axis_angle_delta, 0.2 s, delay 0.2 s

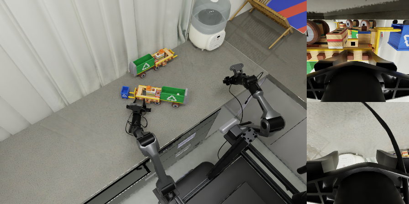R 269 -421 198, 62 -25 -74, 37 93 0, 77. L 545 110 70, 70 -71 -1, 71 70 0, 45. Camera -135 486 1302, 43 -30 -85, -58 -81 0

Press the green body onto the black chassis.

right position: 0.0 0.0 0.0; gripper: 7.8
left position: -1.1 -1.5 0.0; rotation: -0.60 -0.35 -0.72 1.5; gripper: 0.0
